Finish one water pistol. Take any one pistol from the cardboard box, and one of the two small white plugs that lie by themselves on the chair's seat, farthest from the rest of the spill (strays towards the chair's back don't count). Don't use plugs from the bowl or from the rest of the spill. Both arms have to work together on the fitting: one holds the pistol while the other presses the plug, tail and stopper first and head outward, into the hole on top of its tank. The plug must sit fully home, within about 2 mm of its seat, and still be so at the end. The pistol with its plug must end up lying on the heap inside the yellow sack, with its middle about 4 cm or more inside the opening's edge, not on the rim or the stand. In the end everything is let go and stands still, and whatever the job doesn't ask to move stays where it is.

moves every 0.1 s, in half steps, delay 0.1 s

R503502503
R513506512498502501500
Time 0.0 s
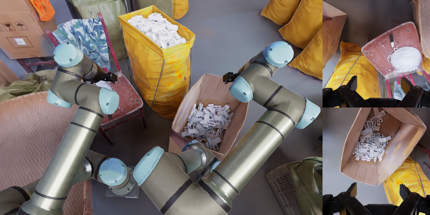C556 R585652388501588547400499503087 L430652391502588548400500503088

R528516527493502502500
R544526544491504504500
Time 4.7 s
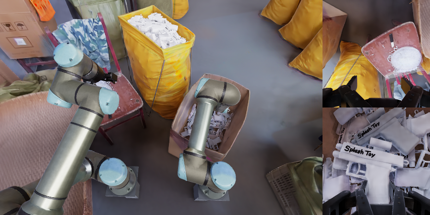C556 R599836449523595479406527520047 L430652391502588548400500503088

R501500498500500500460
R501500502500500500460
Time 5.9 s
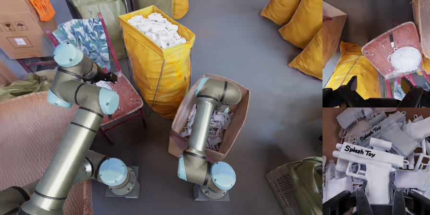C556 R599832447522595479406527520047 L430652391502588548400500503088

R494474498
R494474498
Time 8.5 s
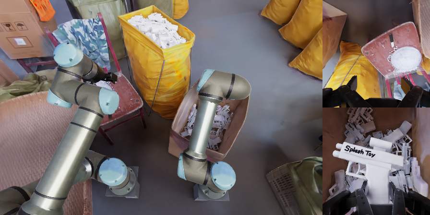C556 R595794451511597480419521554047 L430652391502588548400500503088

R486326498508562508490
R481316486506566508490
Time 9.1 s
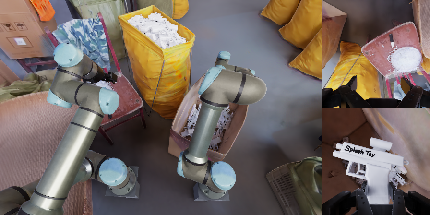C556 R589745447493598483463513592047 L430652391502588548400500503088

R452306434495572511490
R448310425495570511490
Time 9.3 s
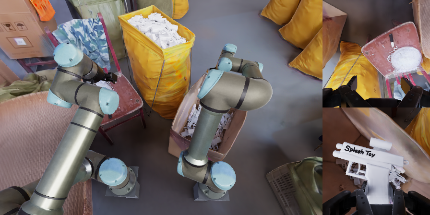C556 R585727441486598485484513598047 L430652391502588548400500503088

R442320417492568512490
R440328412493566510490
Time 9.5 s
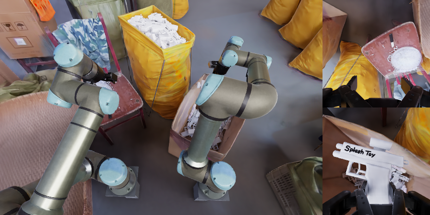C556 R580710435479597487505514599047 L430652391502588548400500503088

R437342407490564512490
R437354407488560511490
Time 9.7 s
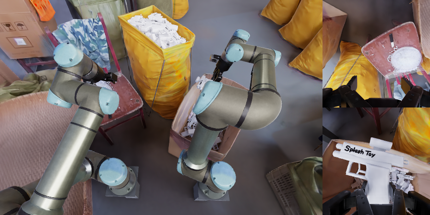C556 R574694427473596489524517595047 L430652391502588548400500503088

R437370407488556511490
R438384412488552511490
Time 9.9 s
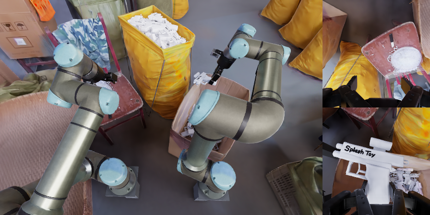C556 R568681418468594491541522588047 L430652391502588548400500503088

R442398417489548509490
R447416425488542511490
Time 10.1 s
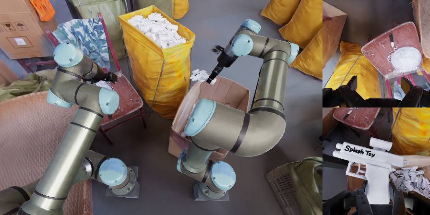C556 R563671410464593494554526580047 L430652391502588548400500503088

R453432437490534507490
R463446448492526508490
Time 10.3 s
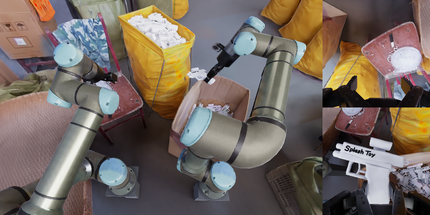C556 R558663403460592495563531572047 L430652391502588548400500503088

R474462461495520505490
R484476477497512503490
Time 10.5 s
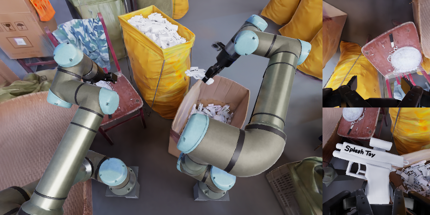C556 R554659399458591496567534566047 L430652391502588548400500503088

R493490490499506502490
hold
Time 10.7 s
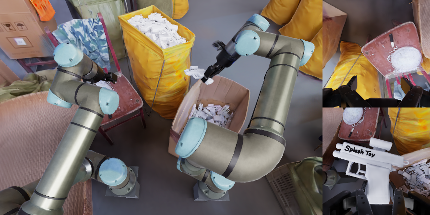C556 R553657397457590497569535563047 L430652391502588548400500503088

hold
hold
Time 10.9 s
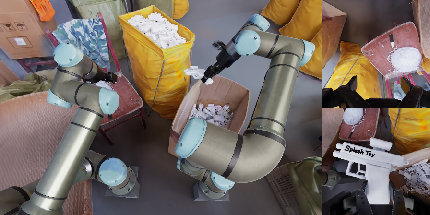C556 R553656397457590497569535563047 L430652391502588548400500503088

hold
L501502502
L502506509499494498500
L505514520495488495500
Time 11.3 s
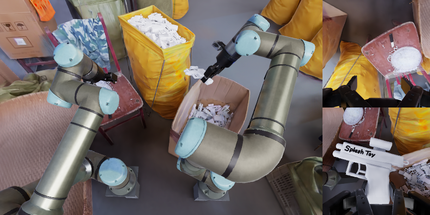C556 R553656397457590497569535563047 L430652391502588548400500503088

L508522531492480492500
L509530540491474489500
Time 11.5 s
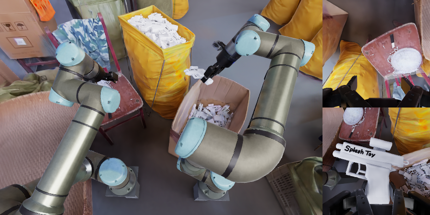C556 R553656397456590497569535563047 L430654393501589546400502499088

L511538549491466487500
L513546556489460487500
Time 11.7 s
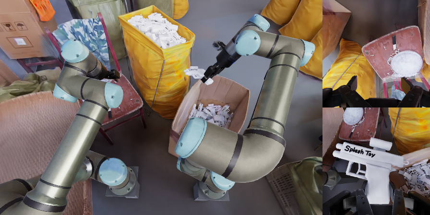C556 R553657397456590497569535563047 L431657397501590544401506490088

L514554562487456486500
L514564566485452485500
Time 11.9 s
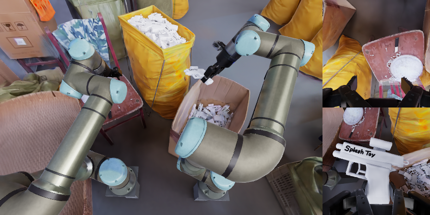C556 R553657397456590497569535563047 L432661402499591541403509477088

L513574570486448484500
L513582570485444485500
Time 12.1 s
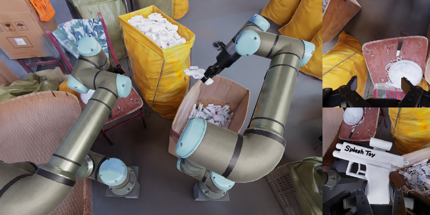C556 R553657397456590497569535563047 L434667408498593536408512463088

L513590572485440485500
L511596570485438487500
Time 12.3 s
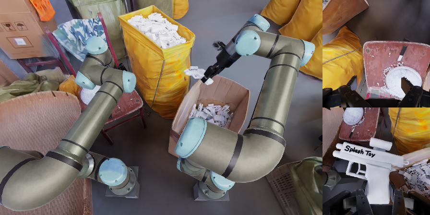C556 R553657397456590497569535563047 L435675414496595531417514446088

L510604569485436487500
L507610562486436490500
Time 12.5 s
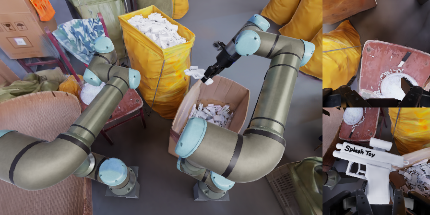C556 R553657397456590497569535563047 L436683421494596526430514431088

L506616560486434492500
L504620553488434492500
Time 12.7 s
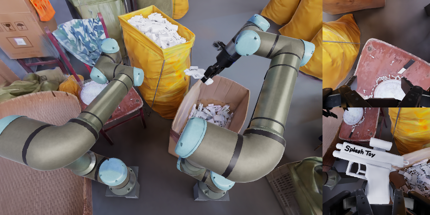C556 R553657397456590497569535563047 L437693426493598520445513417088

L501620548487436494500
L499620541488438497500
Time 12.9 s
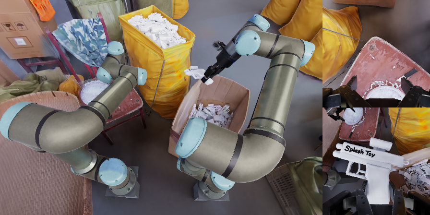C556 R553657397456590497569535563047 L437704431491599514464510407088

L498618535490442499500
L498614529492444500500
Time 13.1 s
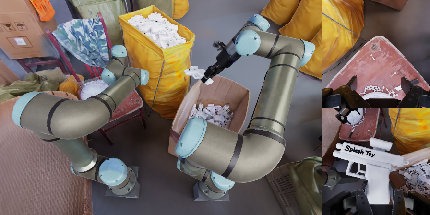C556 R553657397456590497569535563047 L437715435490599509482507402088

L496608522492448500500
L493600517491452502500
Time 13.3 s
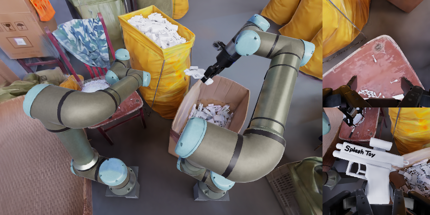C556 R553657397456590497569535563047 L437725437489599505499505400088

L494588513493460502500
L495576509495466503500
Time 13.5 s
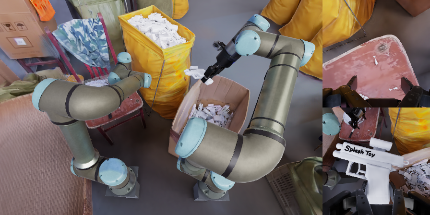C556 R553657397456590497569535563047 L436734438488599500514502401088

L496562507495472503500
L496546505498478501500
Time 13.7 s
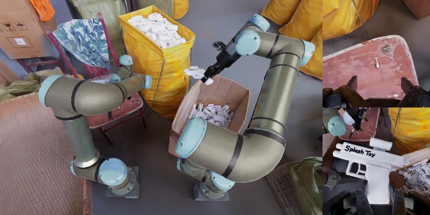C556 R553657397456590497569535563047 L436740439487599497524500403088

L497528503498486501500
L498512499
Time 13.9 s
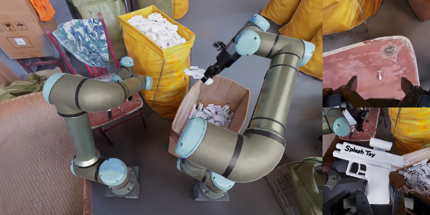C556 R553657397456590497569535563047 L436744440487599496530500405088

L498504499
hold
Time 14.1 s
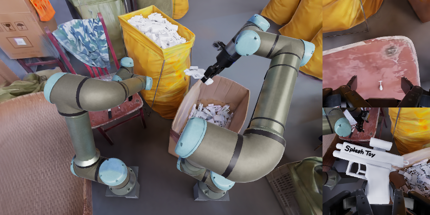C556 R553657397456590497569535563047 L436745439487599495532499405088

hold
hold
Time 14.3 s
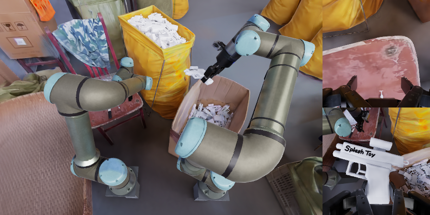C556 R553657397456590497569535563047 L436745439487599495532499405088

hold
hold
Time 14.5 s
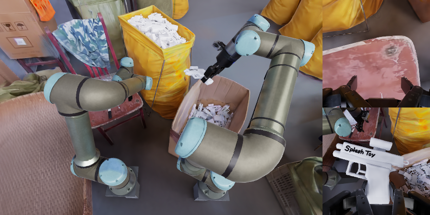C556 R553657397456590497569535563047 L436745439487599495532499405088

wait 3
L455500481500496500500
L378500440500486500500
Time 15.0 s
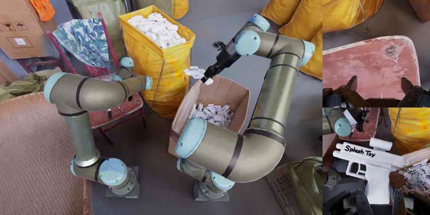C556 R553657397456590497569535563047 L435745439487599495532499405088

L346500421502482501500
L397498444502488501500
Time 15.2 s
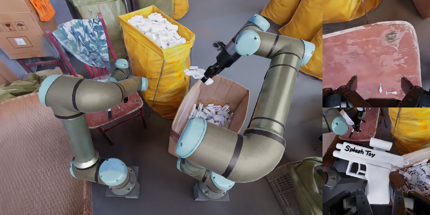C556 R553657397456590497569535563047 L424746434487599494536499407088

L469498483
hold
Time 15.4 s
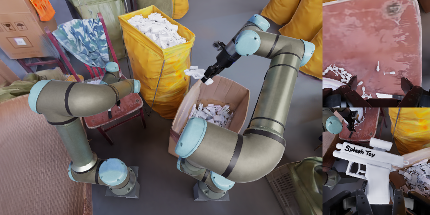C556 R553657397456590497569535563047 L415746429487599494539500408088

hold
hold
L502502501500500500460
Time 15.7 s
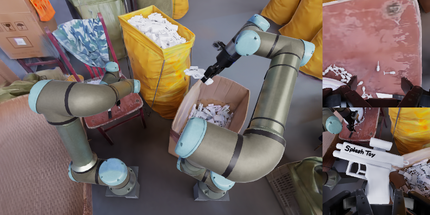C556 R553657397456590497569535563047 L415745429487599494539500408088

L499508502500502500460
L499512502500502500460
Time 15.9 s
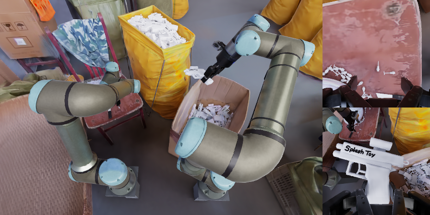C556 R553657397456590497569535563047 L415746429487599494539500408079

L499514502500502500460
L498514499500500500460
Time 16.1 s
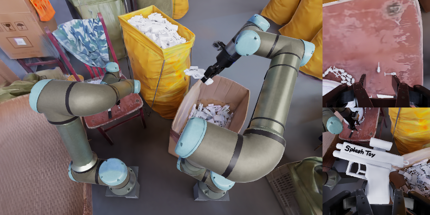C556 R553657397456590497569535563047 L415747430487599494538500408051

L498514501500500500466
L498516499500500500479
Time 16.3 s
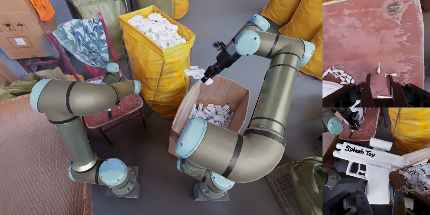C556 R553657397456590497569535563047 L415748430487599494538500408026

L498518499500500500495
L499518498
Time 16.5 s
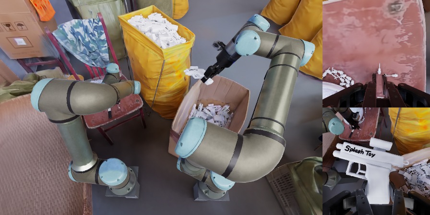C556 R553657397456590497569535563047 L415749430487599494538500408013

L498516499
L498512499
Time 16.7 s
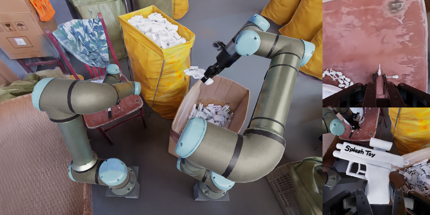C556 R553657397456590497569535563047 L415750430487599494538500408013

L500510500
L501508498
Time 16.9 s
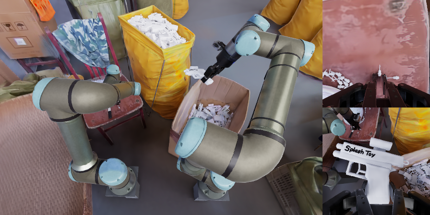C556 R553657397456590497569535563047 L415751430487599494538500408013

L501506496
L501504496500500500487
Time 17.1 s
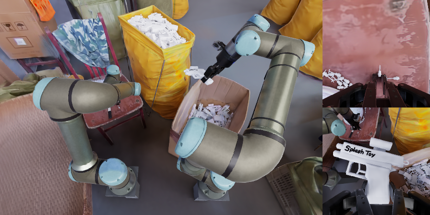C556 R553657397456590497569535563047 L415752430487599494538500408013

L501502498500500500487
L500502500500500500487
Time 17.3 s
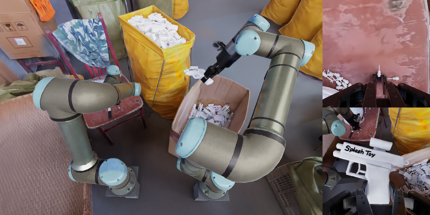C556 R553657397456590497569535563047 L415752429487599494538500408009

L500500500500500500495
L500500500500500500495
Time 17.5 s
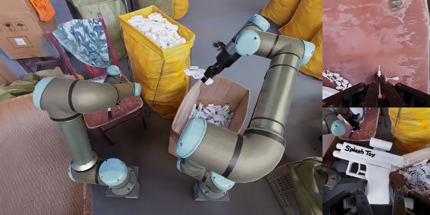C556 R553657397456590497569535563047 L415752429487599494538500408005

L500500500500500500495
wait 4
L500494500
L500488500
L500476500
L500470500
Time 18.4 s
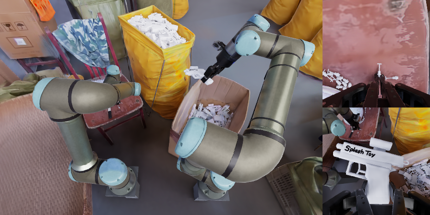C556 R553657397456590497569535563047 L415751429487599494538500408005

L500476500
L500476500
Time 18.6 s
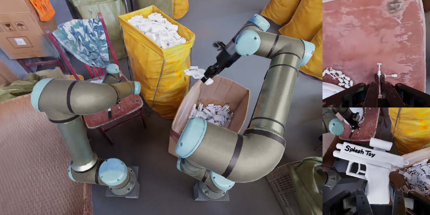C556 R553657397456590497569535563047 L415748429487599494538500408005

L500474500
L499476502
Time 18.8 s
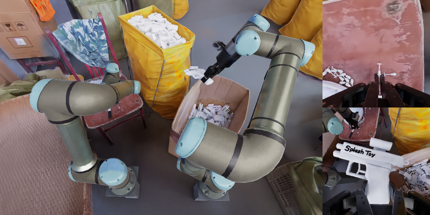C556 R553657397456590497569535563047 L415747429487599494538500408005

L500488500
hold
